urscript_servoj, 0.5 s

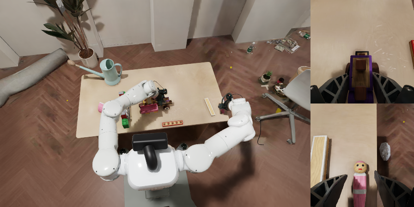R joints 5 -26 -62 -52 103 11 27, 462 -570 50, 49 6 -87, 13 -99 0, 46. L joints 7 -85 19 -51 -60 27 -40, 516 -112 95, 5 -49 -87, -99 -11 0, 31. Camera -138 -21 1304, 46 -1 -89, -6 -100 -2
servoj([0.0923, -0.4591, -1.0735, -0.9151, 1.7951, 0.2000, 0.4658]) # right
rq_move(113) # right
servoj([0.1241, -1.4751, 0.3387, -0.8968, -1.0410, 0.4769, -0.7007]) # left
rq_move(157) # left

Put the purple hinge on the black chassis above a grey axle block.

servoj([0.0883, -0.4627, -1.0711, -0.9123, 1.7968, 0.1987, 0.4673]) # right
rq_move(112) # right
servoj([0.1278, -1.4952, 0.3390, -0.8772, -1.0417, 0.4775, -0.7022]) # left
rq_move(255) # left
